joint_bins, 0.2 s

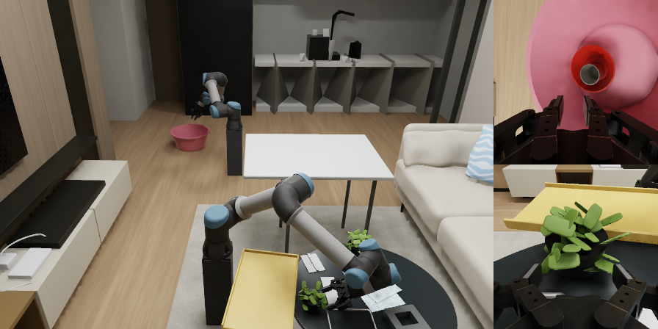R joints -217 -36 61 -60 -121 160, 472 -1198 -551, -87 0 -49, 0 100 0, 85. L joints -73 -28 74 -135 -59 -1, -468 1482 -734, -49 -17 -86, 82 25 -52, 26. Camera 172 -2320 619, -2 89 -45, 100 2 0

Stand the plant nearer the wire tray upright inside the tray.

127 125 137 121 127 127 254 128 128 128 128 128 128 78
